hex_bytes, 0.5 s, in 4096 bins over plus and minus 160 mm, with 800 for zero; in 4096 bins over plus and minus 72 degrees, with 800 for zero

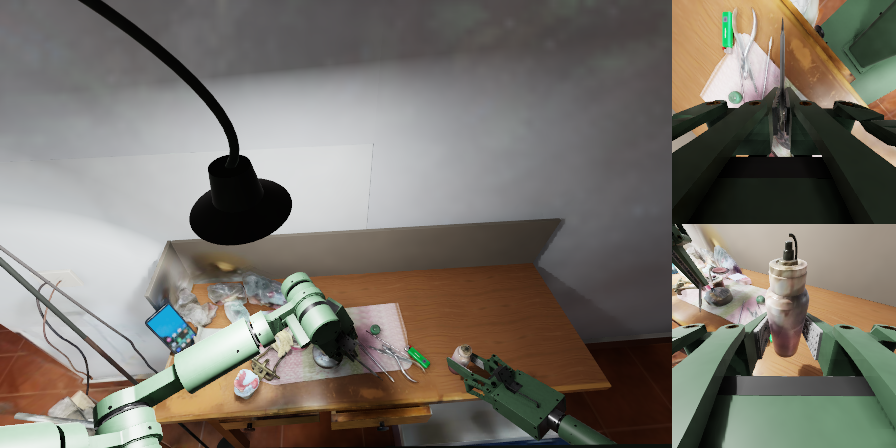R 291 785 325, -48 49 72, 83 0 56, 36. L 28 804 345, 30 95 6, -61 24 -76, 5. Base. Camera 903, -1 70 71, 100 1 0

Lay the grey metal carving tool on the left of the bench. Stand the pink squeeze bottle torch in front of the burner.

8187FE7ED8008007FCA9981E807793800800800FFF800800800
